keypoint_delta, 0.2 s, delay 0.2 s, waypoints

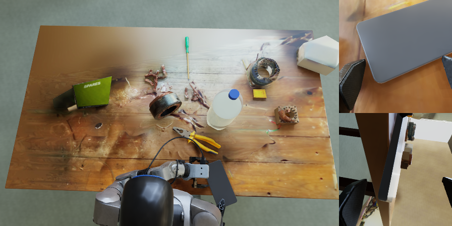R 183 994 -56, 35 15 92, -4 -98 17, 82. L 135 1007 55, 79 60 -6, -7 0 -100, 82. Camera 1017, -1 96 29, 100 1 0

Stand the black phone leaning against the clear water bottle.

R504496508499449509501543491 L500500500499499496501501496
